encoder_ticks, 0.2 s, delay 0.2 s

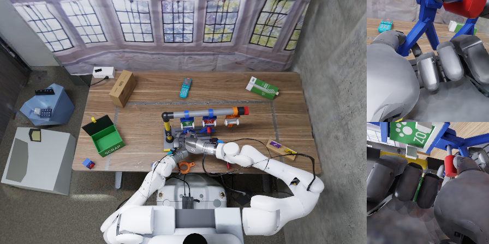R joints -26 -66 -55 -136 -110 22 1, 445 25 184, 85 19 -50, 8 -97 -25, 16, tips -49 -148 236, -47 -173 236, -21 -141 139, -5 -146 136, 10 -155 126. L joints 67 33 31 -122 -146 -20 25, 501 53 116, 97 -11 24, 4 -84 -54, 13, tips -42 152 223, -44 175 224, -19 148 133, 3 148 132, 18 157 122. Camera -38 34 1387, 43 1 -90, -1 -100 -2
1748,1300,1420,496,797,2295,2058,16,-49,-148,236,-47,-173,236,-21,-141,139,-5,-146,136,10,-155,126,2812,2426,2403,666,388,1823,2329,13,-42,152,223,-44,175,224,-19,148,133,3,148,132,18,157,122

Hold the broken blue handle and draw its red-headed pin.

1745,1300,1416,488,801,2300,2052,0,-49,-148,236,-47,-173,236,-21,-141,139,-5,-146,136,10,-155,126,2795,2440,2402,604,398,1736,2438,0,-42,152,223,-44,175,224,-19,148,133,3,148,132,18,157,122
